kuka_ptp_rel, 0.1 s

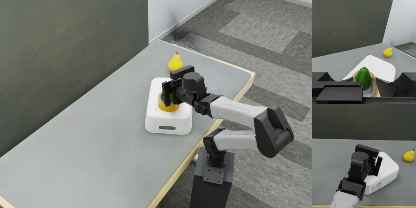R joints -36 41 19 5 8 3, 223 -186 146, 69 -66 -29, -69 -72 -1, 74. Camera 45 759 979, 18 -71 -68, -97 -25 0

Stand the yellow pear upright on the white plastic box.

PTP_REL {A1 0.35, A2 -4.00, A3 0.86, A4 -4.83, A5 0.38, A6 0.13}
